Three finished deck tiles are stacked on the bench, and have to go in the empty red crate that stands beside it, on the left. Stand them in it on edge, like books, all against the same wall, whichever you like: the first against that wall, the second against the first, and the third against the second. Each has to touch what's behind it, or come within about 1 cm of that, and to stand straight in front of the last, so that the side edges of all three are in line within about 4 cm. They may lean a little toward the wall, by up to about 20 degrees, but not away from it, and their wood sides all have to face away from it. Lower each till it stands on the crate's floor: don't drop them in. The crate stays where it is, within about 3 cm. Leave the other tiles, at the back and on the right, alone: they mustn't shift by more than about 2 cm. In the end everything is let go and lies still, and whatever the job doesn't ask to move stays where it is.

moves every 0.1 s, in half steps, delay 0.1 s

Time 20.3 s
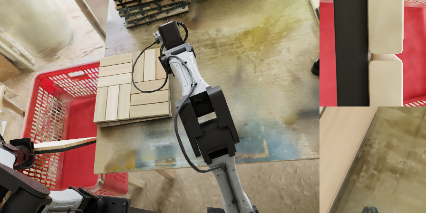C562 R460693380475580555590499543000 L323699306463586536498461592024

R498510498 L520608432455496489490
R495518497 L527610427457496489490
R493524495496498499500 L529612426459496488490
R493530495 L528624422459496488490
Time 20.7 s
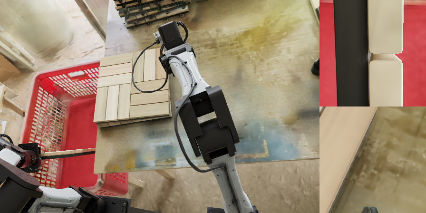C562 R460693380475580554590499543000 L321710303463589528499469595024

R493528495 L531608424461494488490
R491530496496498499500 L536608419463494488490
R489532496496498499500 L535610417467496489490
R487534495496498499500 L534612419469496488490
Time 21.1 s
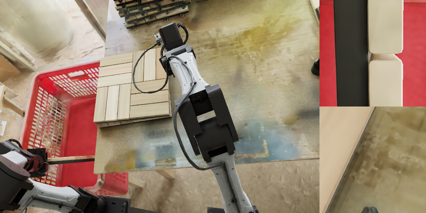C562 R460696380476581553590499543000 L321721300463590524498474597024

R485534497496496499500 L540610420468496486490
R485528499496496499500 L546598427470498486490
R486524501 L546586431472498486490
R488516501 L547570435472498486490
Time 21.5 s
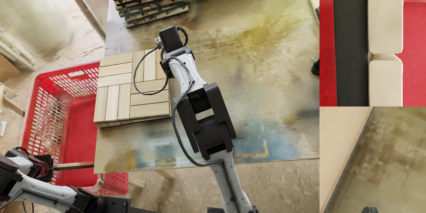C562 R459702379476583550590500543000 L319732296461590522498476597024

R487516499 L550566438472498484490
R487516499498498500500 L554566439472498484490
R487518499 L560570436471496480490
R487520499 L563572433471496478490
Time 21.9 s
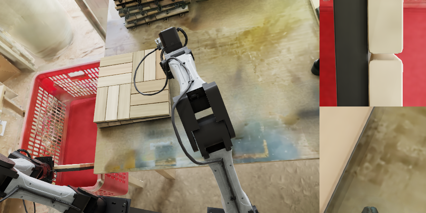C562 R459703379476584549590500544000 L318734296459588523499475597024

R487516499 L563568433471496478490
R488512501500498500500 L563566433471496480490
R488514501 L564566435471496480490
R488514501500498500500 L564564435471496480490
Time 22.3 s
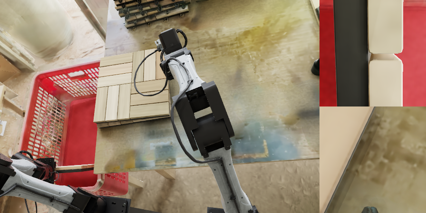C562 R458705379476585548590500544000 L318737296459589523499475597024

R488510503 L564558435471496478490
R490506502 L564552435471496478490
R490504502 L564550435471496478490
R490504502 L564550435471496478490
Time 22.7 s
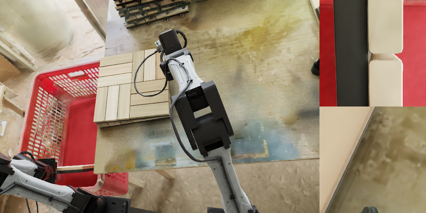C562 R458706379476585547590500544000 L318739296459588523499475597024

R490504502 L564550435471494478490
R492504502 L563548439473494479490
R494502501 L554538447475496481490
L539526461481498486490
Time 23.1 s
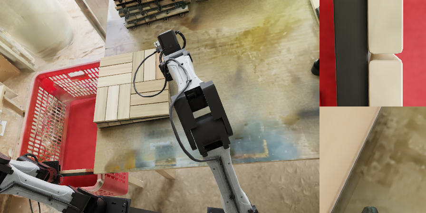C562 R457706379476585548589500545000 L322742292463591518497480598024

L522512477488498490490
L512506487493498495490
L509504494
L507504496
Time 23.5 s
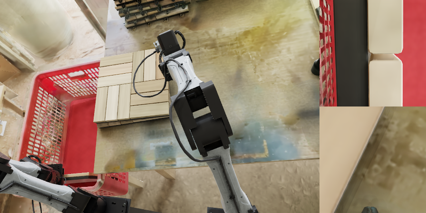C562 R457706379476584548589500545000 L325744288466593512496486599024

L508504498
L508502498
L506502499
L506502499
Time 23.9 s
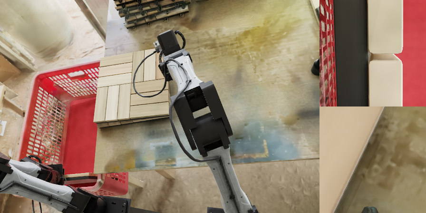C562 R457706379476584548589500545000 L325744288466593511496486599024

L506502499
L506502499
L506502499
L506502499
L503502497
L503502497
L503502497
L504502499
L504502499500500498514
L502500500500500498509
L500492498500500498508
L503486493
L504462491
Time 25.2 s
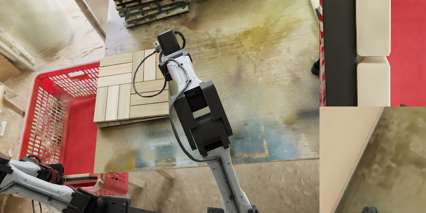C562 R457706379476584548589500545000 L325744288466593512495486599033

L506440489499504496500
L511426496504510491500
L522424506507516484500
L530452508504518481500
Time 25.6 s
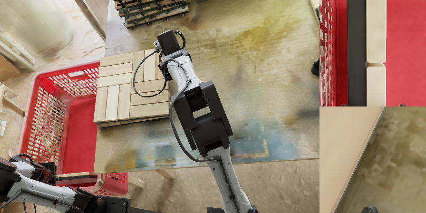C562 R457706379476584548589500545000 L322732288463592514495483598033

L544464525511528473500
L553472538515536466500
L555470554523542464509
L549466565529544465509
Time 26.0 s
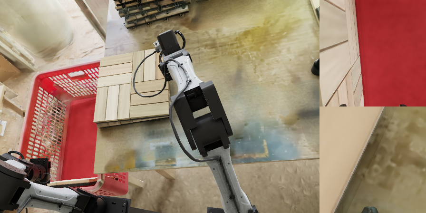C562 R457706379476584548589500545000 L324723294474593525506476597037

L552470569531546465512
L554472570533548464507
L558476571533548462510
L563482572534548460507
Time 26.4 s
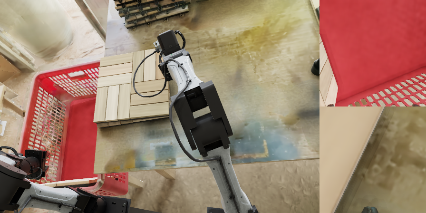C562 R457706379476584548589500545000 L327716305491590543520460589051

L567480572534548460511
L567478574537548461507
L569474575537550463511
L569472575539548463507
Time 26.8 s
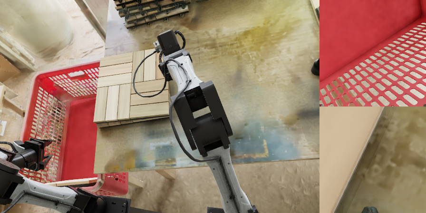C562 R457706379476584548589500545000 L331713315514582555530444577065

L572470577539548465509
L574468576541546464506
L576468576541546464500
L574468578541544464500
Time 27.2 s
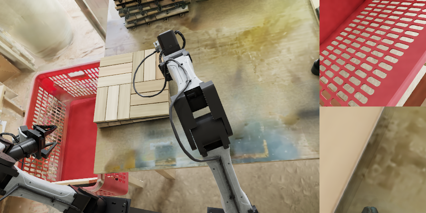C562 R457706379476584548589500545000 L337709326533572562537430561074

L560476552531532471500
L562476550531530471500
L565476554532530469500
L554480550529526471500
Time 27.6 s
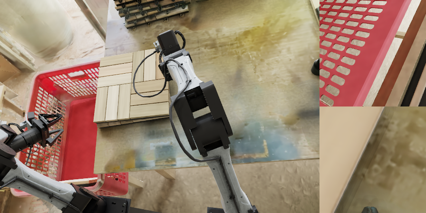C562 R457706379476584548589500545000 L344706337550559563540419544074

L561484554529528473500
L566482557531528473500
L559482555529524473500
L566488557527524474500
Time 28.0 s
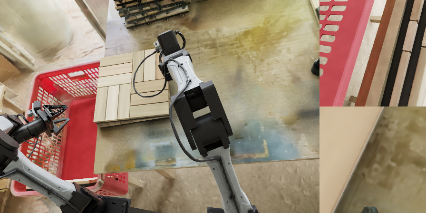C562 R457706379476584548589500545000 L350704346563548561540412527074

L568492559527524474500
L558494553523522475500
R496500501 L564506550517522476500
R492500500500498500500 L568514543511522477500
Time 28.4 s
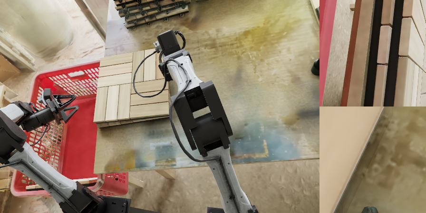C562 R457706379476584548589500545000 L359704356574538556538408512074

R475500499500494500500 L570518530506520478500
R459500501502492500500 L569518518502518481500
R439500501502488502500 L550510504500510482500
R427492503506486501500 L529504500501504484500
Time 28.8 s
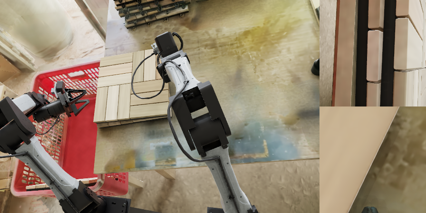C562 R454708378476585547589500547000 L368707362581534548536407506074

R438486507507488505500 L516502497501500484500
R429484503506486507500 L509502496501498484500
R424484500506484509500 L511504496501500484500
R422484500506484509500 L509504496501500484500
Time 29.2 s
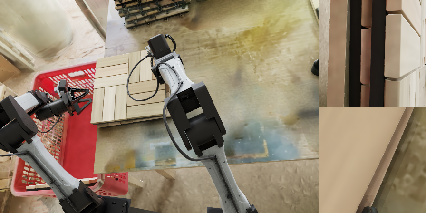C562 R448708379476585547587497549000 L370707363582534546536407505074

R426484498506484509500 L509504496501500484500
R436484499504486509500 L509502496499498488500
R443484500504486509500 L505498497500498492500
R445484502504488509500 L503496497
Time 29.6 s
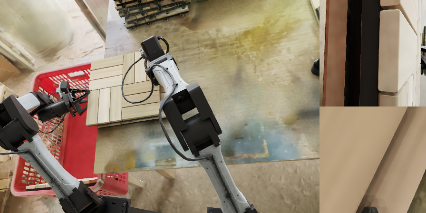C562 R443708378475584547586497552000 L371708362584529547530405505074

R445484502504488509500
R443484500504486509500
R440484499504486509500
R446486497504488509500
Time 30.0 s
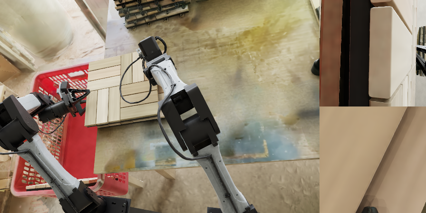C562 R441708378474584548585496553000 L372708362584528547529404505074

R448486497504488509500
R453486498504488509500
R455486499504488509500
R455486499504488509500
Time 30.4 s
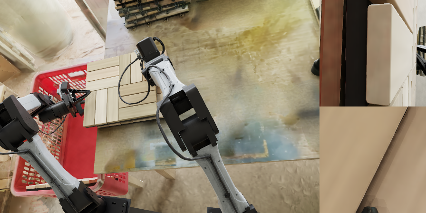C562 R440708378474584547585496553000 L372708362584528547529404505074

R455486499504488509500
R455486499504488509500
R455484499504490509500
R459486499502490510500
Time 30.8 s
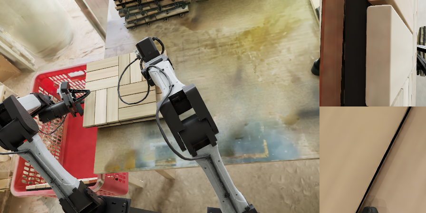C562 R438708378473584547584497554000 L372708362584528547529404505074

R469486500502492508500
R484488503501496506500
R499490504
R507494505
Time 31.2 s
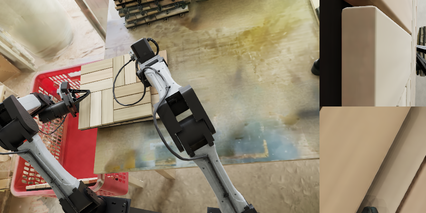C562 R434707377468583546582499557000 L372708362584528547529404505074

R508494507
R507494505
R507494505
R507494505
R507494505
R507494505
R507496505
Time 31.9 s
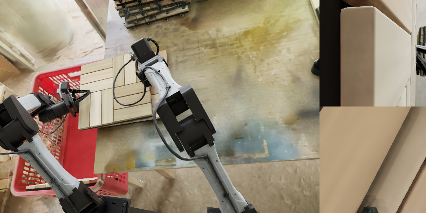C562 R434707377468583546582500558000 L372708362584528547529404505074

R505496505
R505496505
R505496505
R505496505
R505496505 L500500500500500500460
R505496503 L500500500500500500460
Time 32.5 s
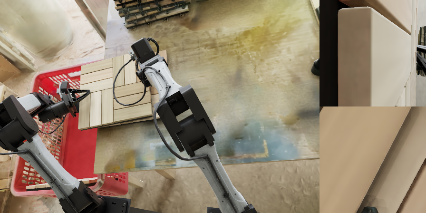C562 R434707377468583546582500558000 L372708362584528547529405505064

R503496503 L500500500500500500460
R502496502 L500496502500500498463
L500500502500502502465
L500506502499502506466
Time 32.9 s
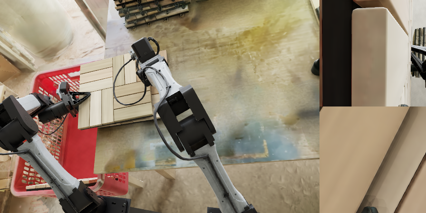C562 R434707378468582547582500557000 L372706362584524548525403505033

L498510502500504508467
L498510502500502508468
L496510501500502508490
R510494500 L496502501500502508490
R518488500502502500500 L498494500499502506490
R539476502502506500500 L500464502499502506490
R560466501502510502500 L500438502500502508490
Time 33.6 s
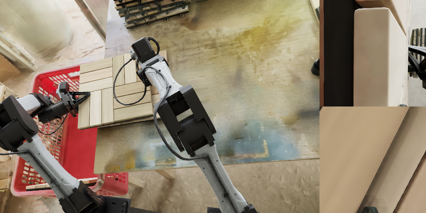C562 R434706378468582547582500557000 L372705362584525548525403505033

R577464504502514500500 L500412502499502506490
R581470505500514500500 L500400502501500504469
R572482503500514500500 L502402502500500502472
R567494496498512498500 L495408495500496502474
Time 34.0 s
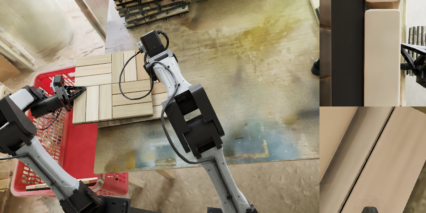C562 R446700380471581551586499551000 L373692362584528546529404505025

R564502492495512497500 L484404491500492502476
R560500495496510499500 L481398490502488498476
R552498495496510499500 L468390482501478494476
R543498493496508499500 L456384477502470489490
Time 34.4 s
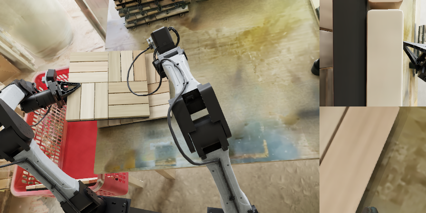C562 R453699381473581552589499546000 L371685361580537547539408506025

R533500491496506499500 L453386473502466483490
R522504487 L451390470506462478490
R515508486 L452396467506460478490
R513508485 L465406471507464476490
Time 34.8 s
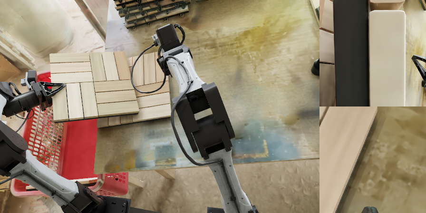C562 R457698382475581553590499544000 L359676355565548559547414517024

R511508485 L463402469511460477490
R511508485 L460402468514458479490
R511508485 L475410481518468478490
R512506487 L471408482519468482490
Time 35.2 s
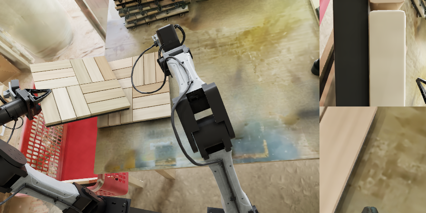C562 R457699381475581553590499544000 L351671349550553568545417532024

R509504492 L471410482521466485490
R505502495 L472406475524460487490
R502502498 L466402475525458493490
L463400481528458498490
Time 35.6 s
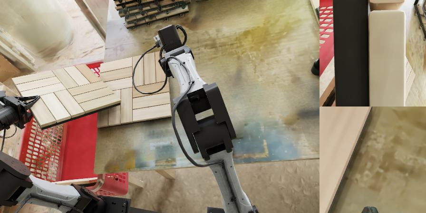C562 R458699380475582552590500544000 L342669340527562574536422551024

L463400490531460501490
L468402493533462503490
L469400497534462505490
L467400497534462507490
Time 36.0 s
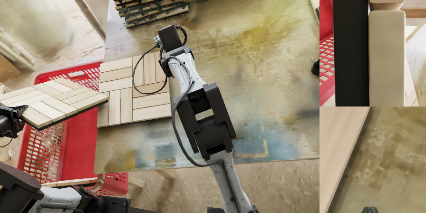C562 R458699380476582551590500544000 L336667332506567574524427564024

L463402498533462511490
L461406498532462516490
L461410500530464518490
L468410515535476519490
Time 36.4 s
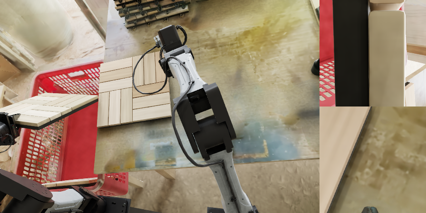C562 R458699380476582551590500544000 L331666323483573566505433574024

L470414521535482521490
L473416524537486521490
L473414528538488523490
L472410533538490525490
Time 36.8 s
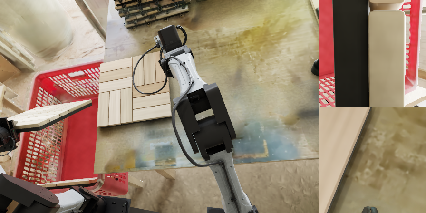C562 R458699380476582551590500544000 L329668319474576559495438578024

L474404542540498526490
L475406544541500528490
L475410546540500526490
L475412544538498526490
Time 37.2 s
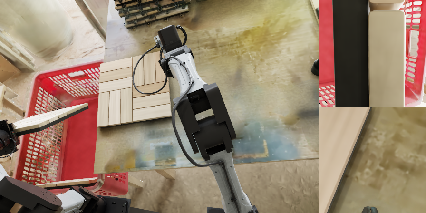C562 R458699380476582551590500544000 L328670315468578554488440579024

L474410549539500528490
L474406551541504528490
L475404555543506528490
L476402558545508527490
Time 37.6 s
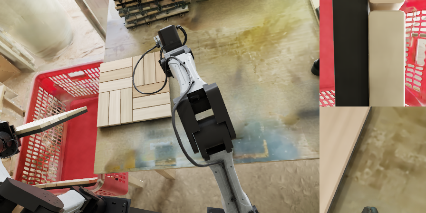C562 R458699380476582551590500544000 L328671313465579550485443581024

L478402560545510527490
L478402560545512527490
L477400562545512527490
L477404562545512527490
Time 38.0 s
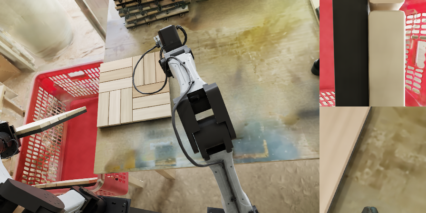C562 R458699380476582551590500544000 L328670313463578550484441579024

L476412560540512526490
L475424556536512523490
L476436548531512520490
L476444540525508519490
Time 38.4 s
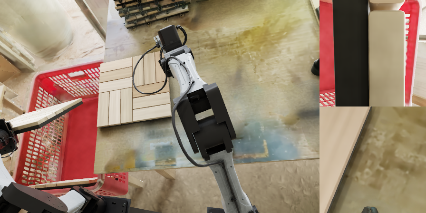C562 R458699380476582551590500544000 L328665316462573557488435575024

L476452532520506518490
L476458523516502517490
L477464517511500514490
L480472512509500512490
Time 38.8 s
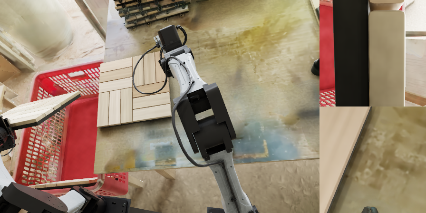C562 R458699380476582551590500544000 L326662319461567563492429570024

L486478509506500509490
L489488506504500507490
L493494504
L494496501
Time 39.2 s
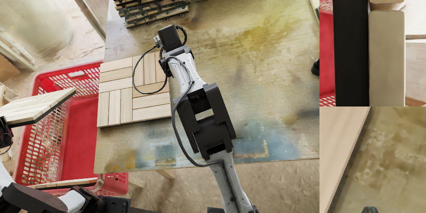C562 R458699380476582551590500544000 L325659320459564565494427569024

L494496501
L495496503
L495496503
L494496501
L494496501
L494496501
L495496503
L494496501
L495496503
L495510497497500503490
L497524495492500502490
L499552484484500501490
L501582475477498499490
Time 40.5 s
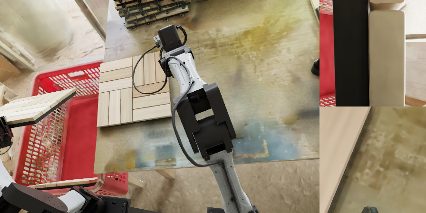C562 R458699380476582551590500544000 L325659320459564565496428569024

L502594471475498497490
L507612464468496495490
L508616461466496493490
L505618458464496495490
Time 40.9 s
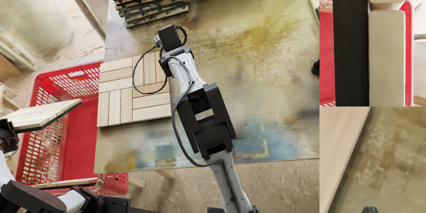C562 R458699380476582551590500544000 L325669317460570558496435576024

L505592466471498498490
L507592466471498498490
L507596464469498499490
L508610459467498497490
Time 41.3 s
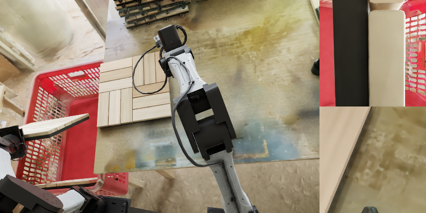C562 R458699380476582551590500544000 L325681314460577549496445583024

L510598461471498496490
L515604454466498495490
L518606451464498493490
L516616450460498494490
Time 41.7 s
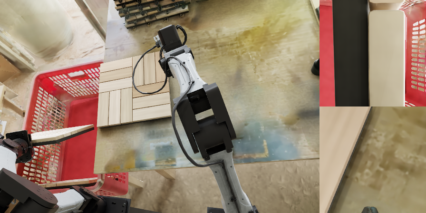C562 R458699380476582551590500544000 L325692311460582541497454589024

L518600451464496495490
R498506500 L521604444462496494490
R496508499 L523608438462496494490
R496512501500498498500 L521620436458496495490
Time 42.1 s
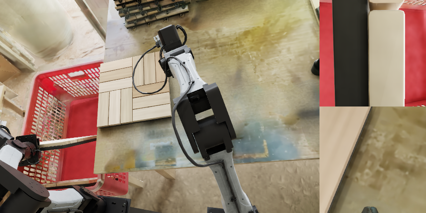C562 R458699380476582551590500544000 L325701310461585534497461592024

R496512501 L525602437462496494490
R496520501498498498500 L528604432461496492490
R492528502 L530604428464496493490
R488536501496496499500 L527616425464496493490
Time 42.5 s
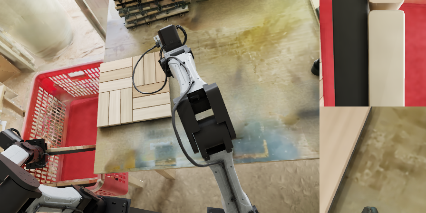C562 R458699380475582552590500543000 L325714307461588527498469595024

R490538500495496497500 L529598426466496493490
R487544499493496497500 L534602421468496493490
R485544497493496497500 L534602419472494492490
R485544497493496497500 L532602420474494493490
